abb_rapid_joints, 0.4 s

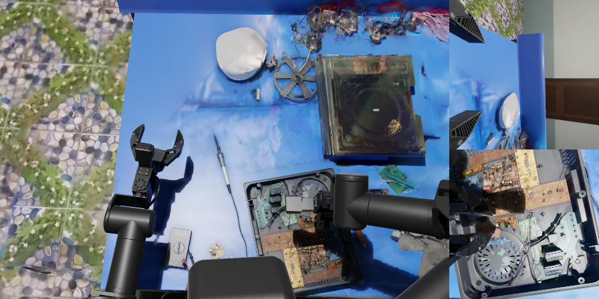R joints -87 -55 125 -118 -36 52 24, 337 -261 74, 0 1 -100, 100 -1 0, 31. L joints -2 12 -6 -90 9 11 -3, 595 226 170, 96 -13 -24, -14 -99 -2, 108. Camera 72 9 1351, 35 2 -94, 2 -100 -1
T_ROB_R: MoveAbsJ [-87.5,-55.4,125.4,-117.6,-35.7,52.0,23.8], vmax, fine, tool0;
T_ROB_R: g_MoveTo 31.5;
T_ROB_L: MoveAbsJ [-2.2,12.0,-6.2,-90.3,9.1,11.2,-2.5], vmax, fine, tool0;
T_ROB_L: g_MoveTo 108.0;

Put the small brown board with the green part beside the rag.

T_ROB_R: MoveAbsJ [-85.7,-54.0,124.5,-116.4,-36.8,52.2,22.3], vmax, fine, tool0;
T_ROB_R: g_MoveTo 30.8;
